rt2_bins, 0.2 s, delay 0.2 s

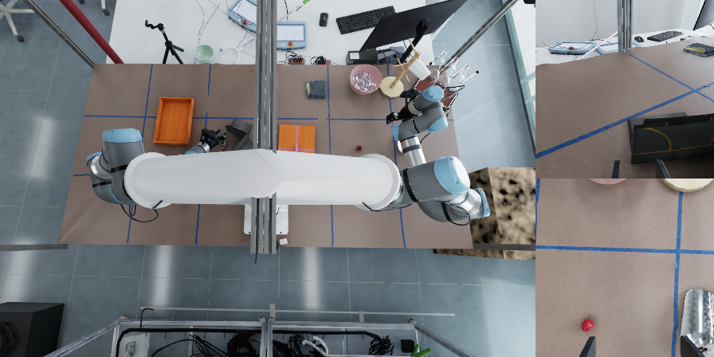R 465 -706 227, 2 9 -100, 5 -99 -9, 87. L 464 275 74, 72 -42 -55, -51 -86 0, 39. Camera -175 -30 1576, 23 1 -97, 1 -100 -1

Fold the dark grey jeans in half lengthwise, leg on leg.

0 128 128 128 128 128 128 1 131 126 126 128 128 128 141
